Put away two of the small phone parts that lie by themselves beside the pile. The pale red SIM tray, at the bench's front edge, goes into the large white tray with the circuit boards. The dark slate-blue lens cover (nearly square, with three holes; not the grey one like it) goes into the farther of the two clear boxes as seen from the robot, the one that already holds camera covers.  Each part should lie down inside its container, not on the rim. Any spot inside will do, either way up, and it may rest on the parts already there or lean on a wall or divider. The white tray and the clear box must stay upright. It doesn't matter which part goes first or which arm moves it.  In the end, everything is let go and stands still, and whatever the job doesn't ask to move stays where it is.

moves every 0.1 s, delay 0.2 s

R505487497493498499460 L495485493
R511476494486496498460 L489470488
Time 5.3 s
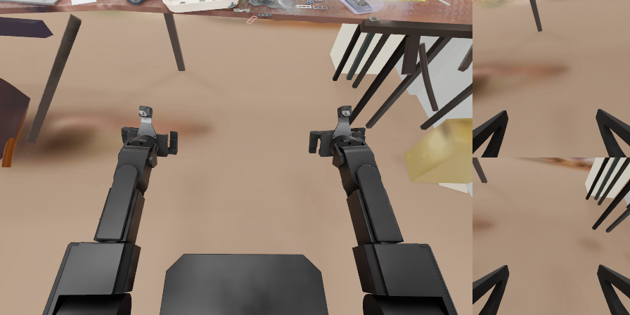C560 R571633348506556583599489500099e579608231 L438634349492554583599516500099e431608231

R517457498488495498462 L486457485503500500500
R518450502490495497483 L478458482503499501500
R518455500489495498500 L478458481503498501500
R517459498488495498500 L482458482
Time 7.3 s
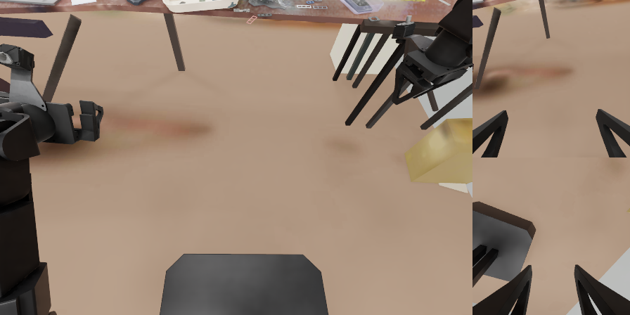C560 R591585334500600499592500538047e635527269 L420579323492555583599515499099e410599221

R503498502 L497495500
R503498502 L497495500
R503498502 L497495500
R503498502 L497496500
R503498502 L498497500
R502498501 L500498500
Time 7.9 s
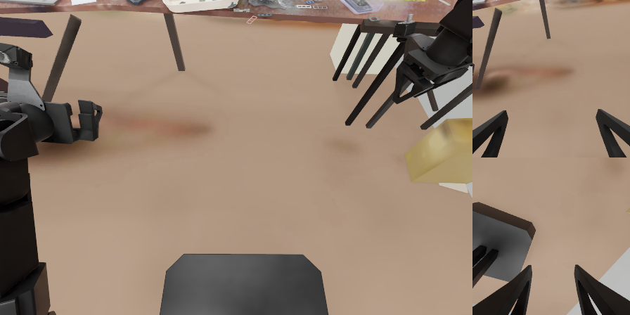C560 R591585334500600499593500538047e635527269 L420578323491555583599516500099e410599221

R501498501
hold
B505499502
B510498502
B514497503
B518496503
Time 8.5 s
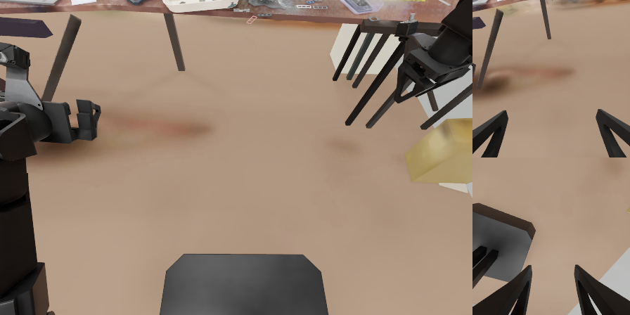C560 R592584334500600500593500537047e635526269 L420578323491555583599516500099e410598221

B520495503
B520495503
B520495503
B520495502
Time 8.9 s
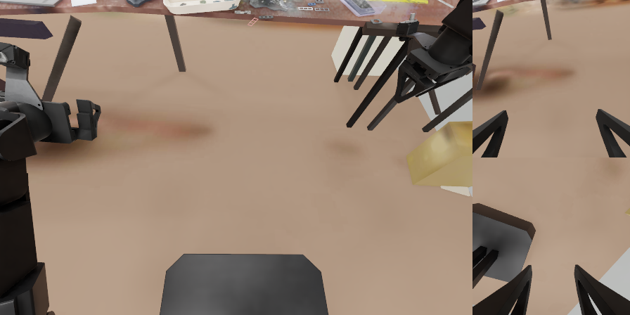C560 R592584334500600500593500537047e635526269 L420578323491555583599516500099e410598220

B520495502
B520495503
B520495503
B520495503
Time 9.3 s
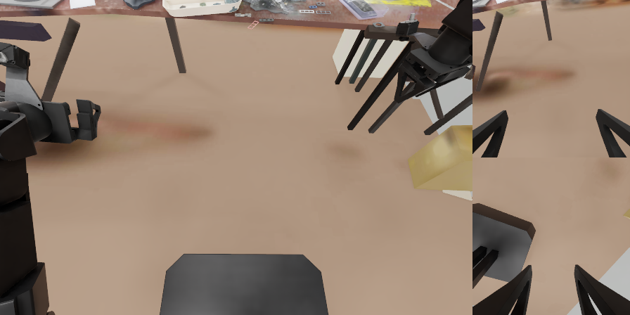C560 R592584334500600500593500537047e635526269 L420578323491555583599516500099e410598220

B520495503
B520495503
B520495503
B520495503
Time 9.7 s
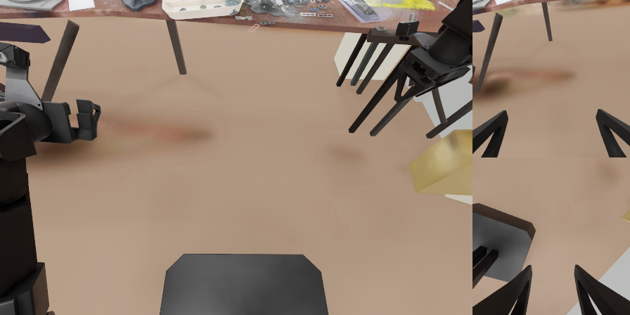C560 R592584334500600500593500537047e635526269 L420578323491555583599516500099e410598220

B520495502
B520495502
B520495503
B520496503
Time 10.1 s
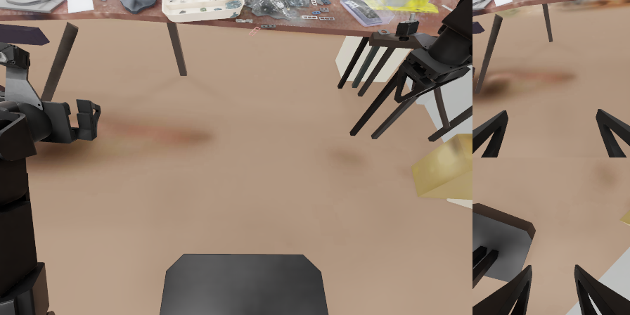C560 R592584334500600500593500537047e635526269 L420578323491555583599516500099e409598220

B520496503
B520496503
B520495503
B520495503
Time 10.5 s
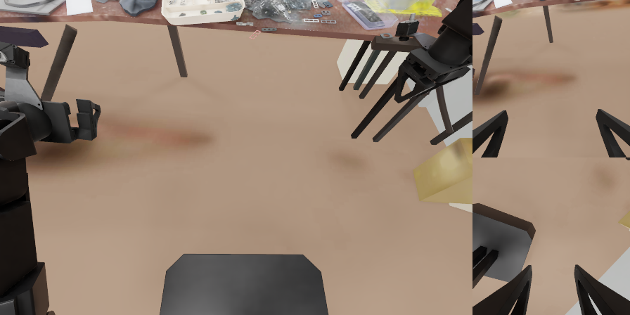C560 R592584334500600500593500537047e635526269 L420578323491555583599516500099e410598221

B520495503
B520495502
B520495502
B520495503
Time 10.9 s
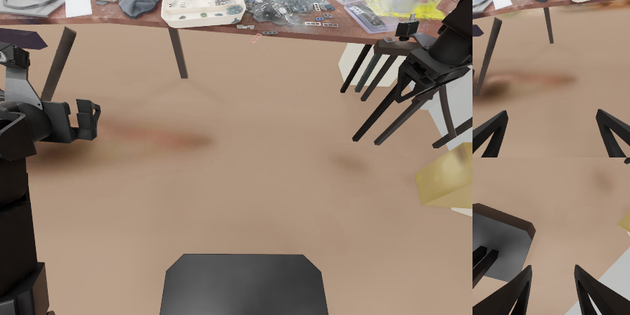C560 R592584334500600500593500537047e635526269 L420578323491555583599516500099e410598221

B520495503
B520495503
B520495503
B520495503
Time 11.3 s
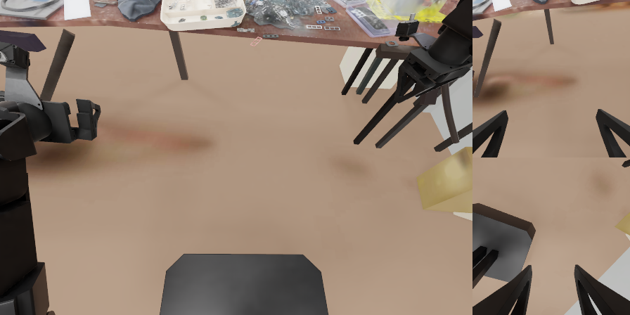C560 R592584334500600500593500537047e635526269 L420578323491555583599516500099e410598221

B520495502
B520495503
B520495503
B520495502
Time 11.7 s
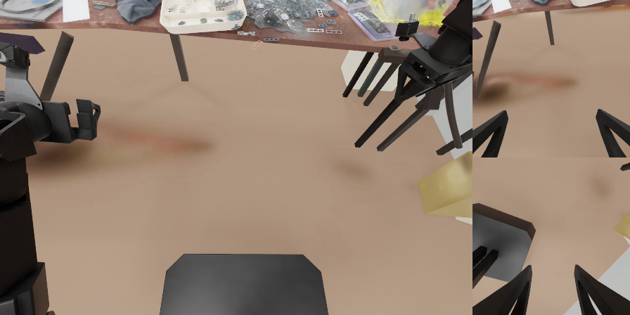C560 R592584334500600500593500537047e635526269 L420578323491555583599516500099e410598221

B520495502
B520495503
B520495503
B520495503
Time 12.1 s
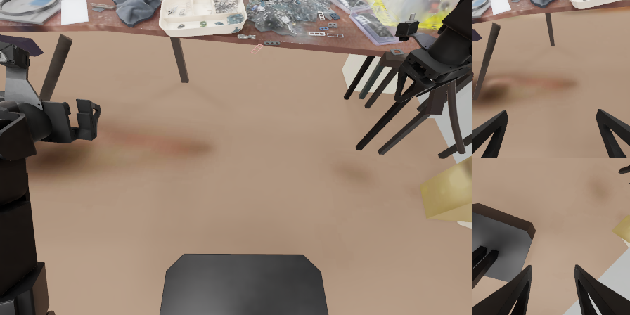C560 R592584334500600500593500537047e635526269 L420578323491555583599516500099e410598221

B520495503
B520495503
B520495503
B520495503
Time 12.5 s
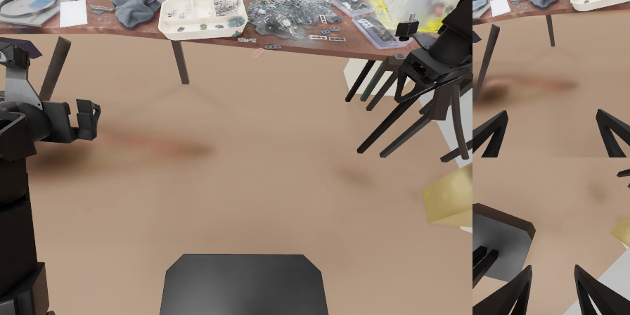C560 R592584334500600500593500537047e635526269 L420578323491555583599516500099e410598221

B520495503
B520495503
B520495502
B520495502
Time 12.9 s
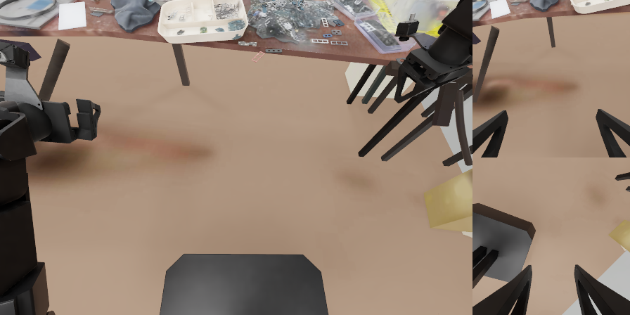C560 R592584334500600500593500537047e635526269 L420578323491555583599516500099e410598221

B520495503
B520496503
B520496503
B520496503
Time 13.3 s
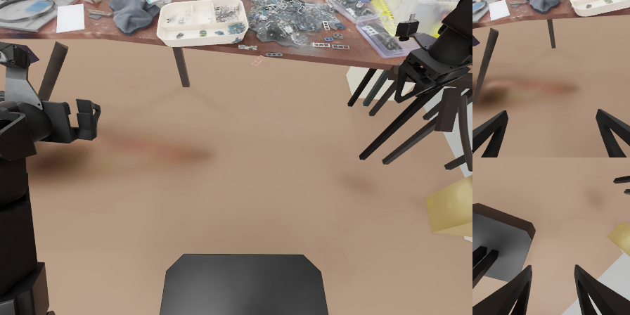C560 R592584334500600500593500537047e635526269 L420578323491555583599516500099e409598221

B520495502
B520495502
B520495503
B520495503
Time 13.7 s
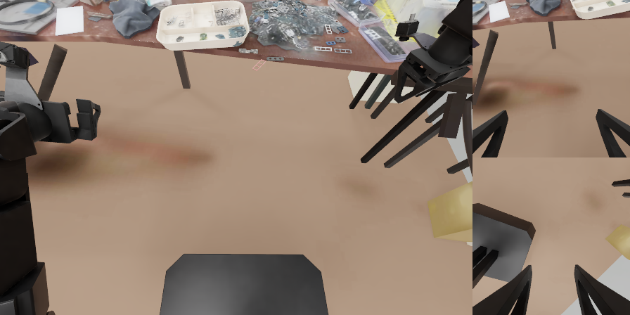C560 R592584334500600500593500537047e635526269 L420578323491555583599516500099e409598221

B520495503
B520495503
B520495503
B520495502
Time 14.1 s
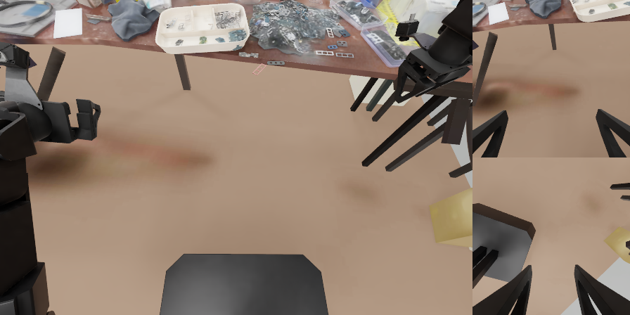C560 R592584334500600500593500537047e635526269 L420578323491555583599516500099e410598221

B520495503
B520495503
B520495503
B520495503
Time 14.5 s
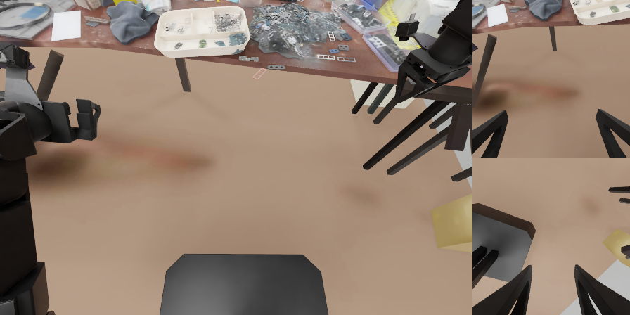C560 R592584334500600500593500537047e635526269 L420578323491555583599516500099e410598221

B520495502
B520495502
B520495503
B520495503
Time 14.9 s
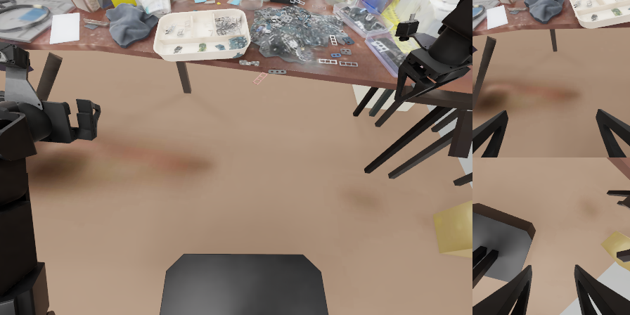C560 R592584334500600500593500537047e635526269 L420578323491555583599516500099e410598221

B520495503
B520495503
B520495503
B520495503
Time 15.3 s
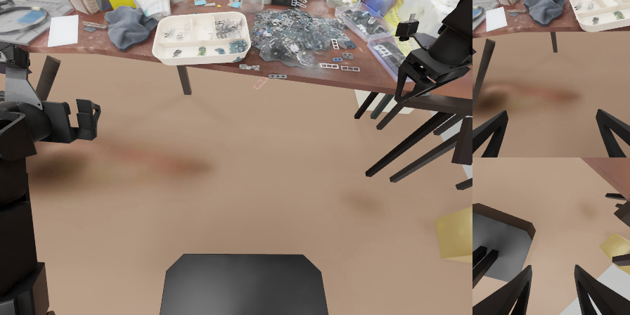C560 R592584334500600500593500537047e635526269 L420578323491555583599516500099e410598221

B520495503
B520495502
B520495502
B520495503
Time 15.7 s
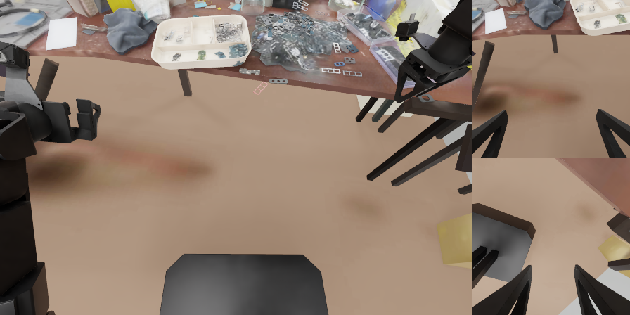C560 R592584334500600500593500537047e635526269 L420578323491555583599516500099e410598221

B520495503
B520495503
B520495503
B520495503
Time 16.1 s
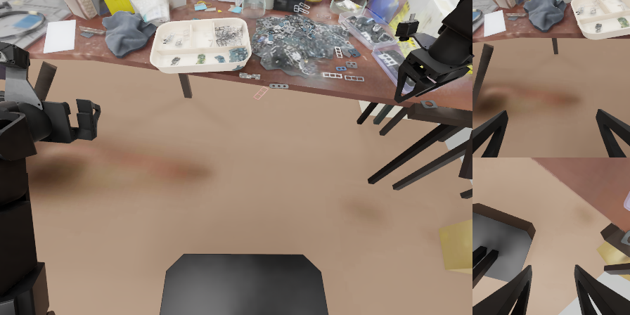C560 R592584334500600500593500537047e635526269 L420578323491555583599516500099e410598221

B520495502
B520495502
B520495503
B520495503
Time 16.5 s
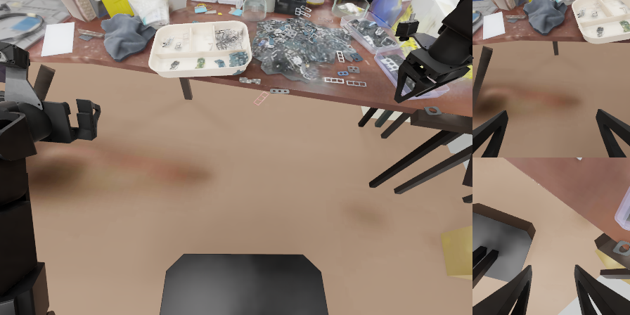C560 R592584334500600500593500537047e635526269 L420578323491555583599516500099e410598221

B520495503
B520495503
B520495503
B520495503
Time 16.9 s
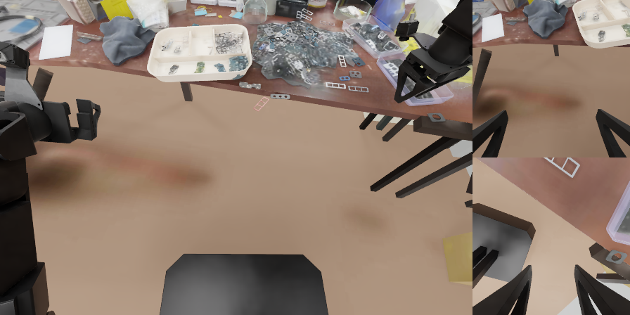C560 R592584334500600500593500537047e635526269 L420578323491555583599516500099e410598221

B520495502
B520495502
B520495503
B520495503
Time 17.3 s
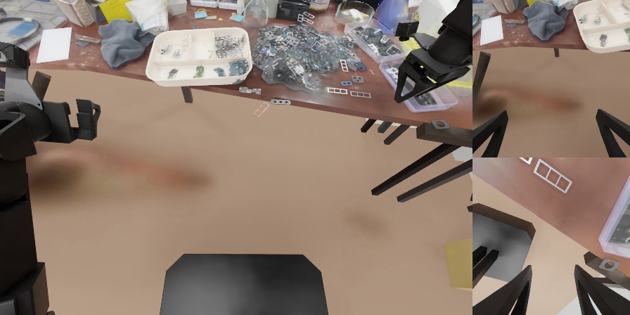C560 R592584334500600500593500537047e635526269 L420578323491555583599516500099e410598221

B520495503
B520495503
B519495503
B519495503
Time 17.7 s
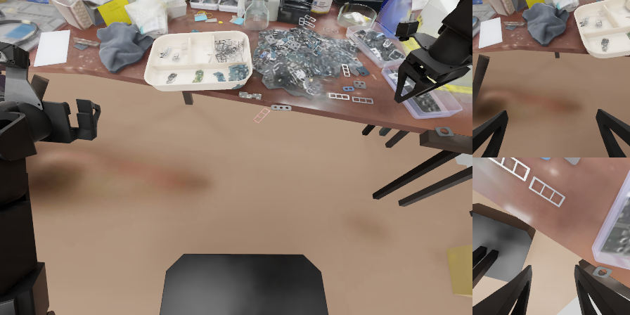C560 R592584334500600500593500537047e635526269 L420578323491555583599516500099e410598221

B519495502
B520495502
B520495503
B520495503
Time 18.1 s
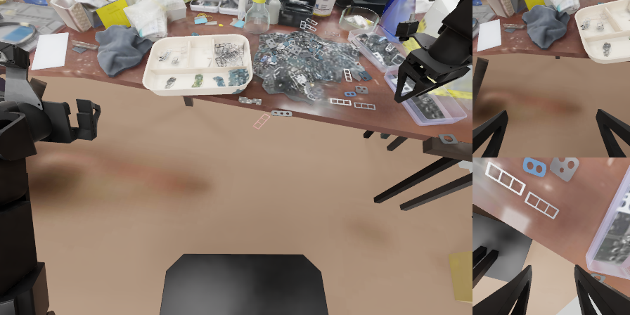C560 R592584334500600500593500537047e635526269 L420578323491555583599516500099e410598221

B520495503
B520495503
B520495503
B520495503
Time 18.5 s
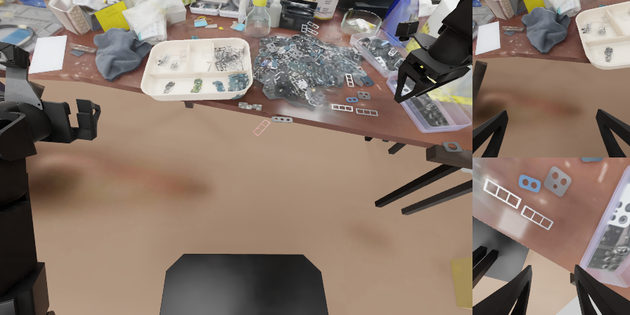C560 R592584334500600500593500537047e635526269 L420578323491555583599516500099e410598221

B520495502
B520495502
B520495503
B520495503
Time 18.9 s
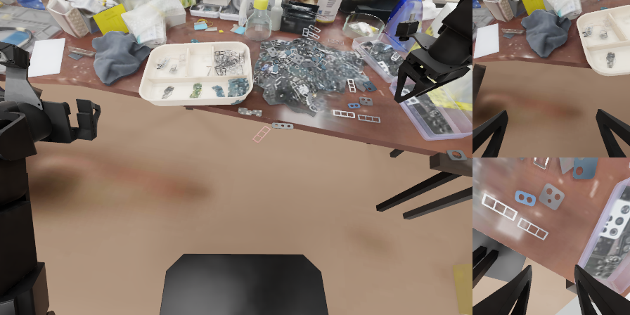C560 R592584334500600500593500537047e635526269 L420578323491555583599516500099e410598221

B520495503
B520495503
B520495503
B520495503
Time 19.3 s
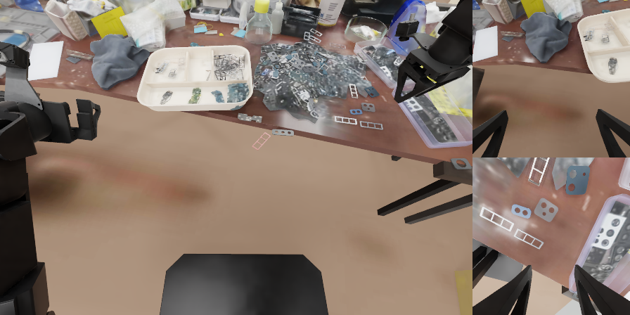C560 R592584334500600500593500537047e635526269 L420578323491555583599516500099e410598221

B520495502
B520495502
B520495502
B520495503
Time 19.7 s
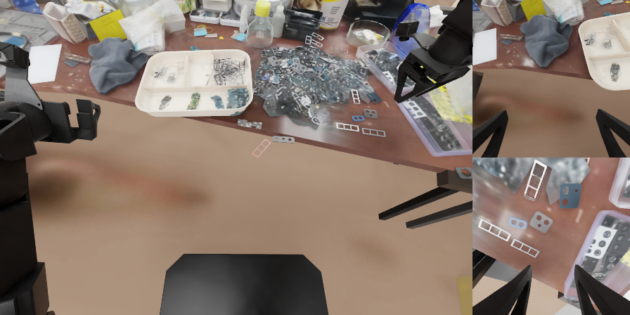C560 R592584334500600500593500537047e635526269 L420578323491555583599516500099e410598221

B520495503
B520495503
B520495503
B520495503
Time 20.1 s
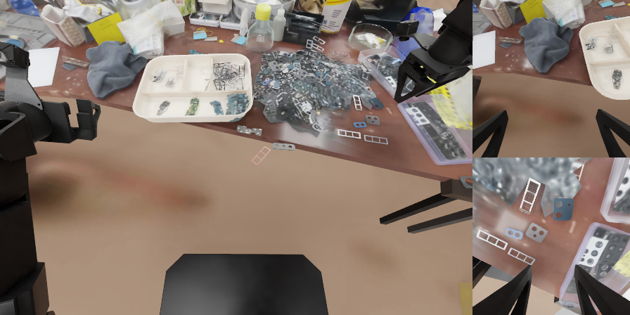C560 R592584334500600500593500537047e635526269 L420578323491555583599516500099e410598221

B520495503
B520495503
B519495502
B519495502
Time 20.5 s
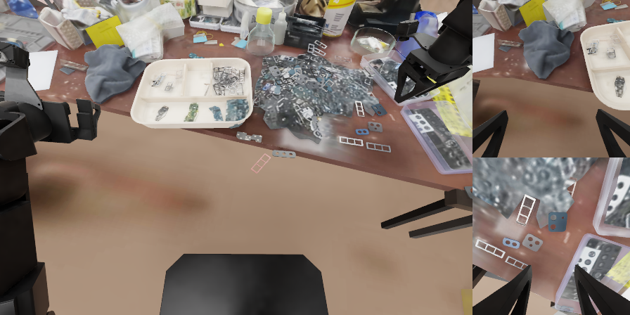C560 R592584334500600500593500537047e635526269 L420578323491555583599516500099e410598221

B519495503
B520496503
B520495503
B515496502
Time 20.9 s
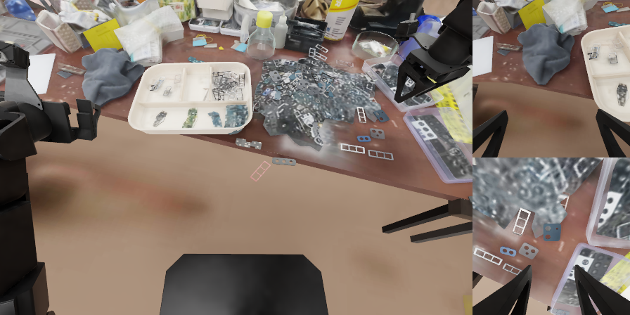C560 R592584334500600500593500537047e635526269 L420578323491555583599516500099e410598221

B510497501
B506498500
hold
hold
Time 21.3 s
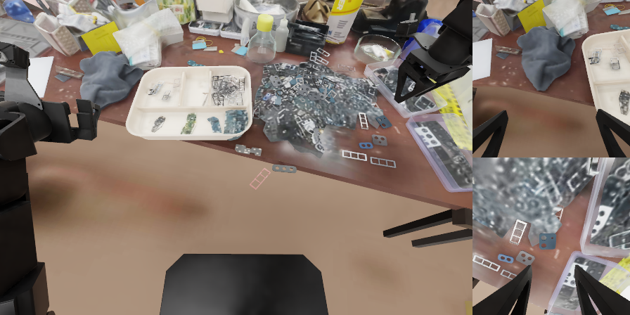C560 R592584334500600500593500537047e635526269 L420578323491555583599516500099e410598221

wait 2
R497510497499501501500
R495520494498501503500
R496518493498501502500
R498520492497501502500e499494502
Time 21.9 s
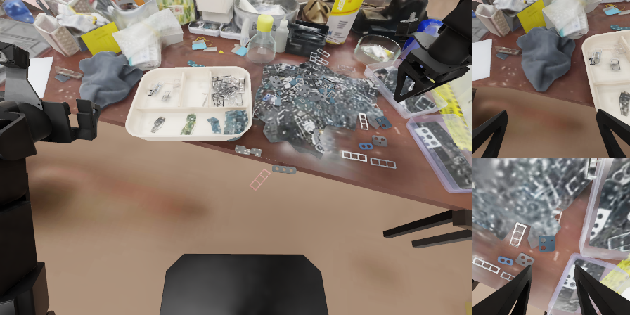C560 R591585335499600501593501537047e635526269 L420578323491555583599516500099e410598221

R498518495498501502500e499490504
R502517495497501500500
R504511497
R503510497
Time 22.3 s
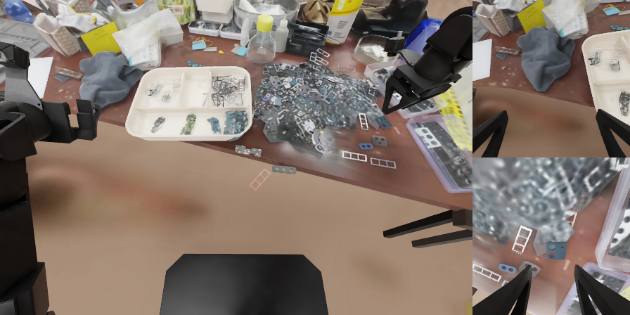C560 R589592333495600498593505536047e634526270 L420578323491555583599516500099e410598221

R501512497e499494503
R501515496e498493504
R503511497
R502507500
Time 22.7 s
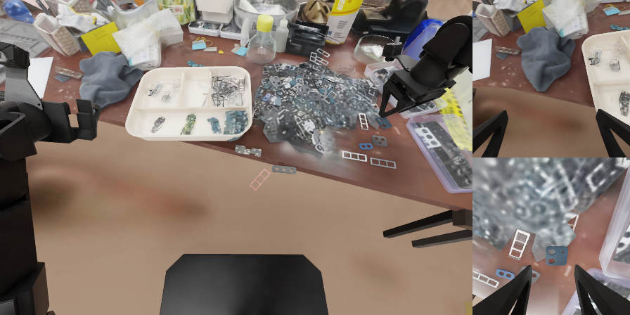C560 R589596332495600498593506535047e634525270 L420578323491555583599516500099e410598221

R501507500
R501509499
R501507498e498496503
R500507497e498496503
